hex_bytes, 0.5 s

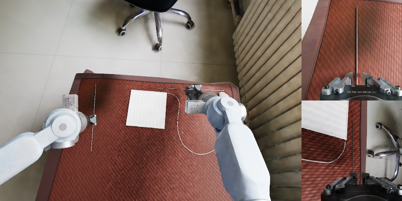R 152 757 395, -21 72 66, 3 -67 74, 10. L -249 784 268, -2 92 38, 100 -1 6, 22. Camera 801, 0 91 41, 100 0 0

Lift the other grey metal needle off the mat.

800800800800800800E5F80981D83D7EF80F7E9C70
